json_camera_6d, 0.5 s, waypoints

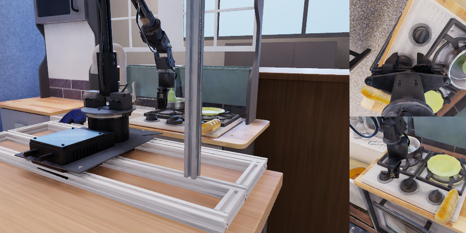R -35 -36 793, 0 98 22, 3 -22 98, 34. Camera 191, 0 -98 -21
{"arm": {"position": [-0.035, -0.036, 0.793], "rotation": [-1.000, -0.007, 0.031, 0.031, -0.217, 0.976], "gripper": 0.034}}

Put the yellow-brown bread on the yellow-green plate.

{"arm": {"position": [0.041, -0.020, 0.725], "rotation": [-0.847, 0.112, -0.519, -0.531, -0.182, 0.828], "gripper": 0.042}}
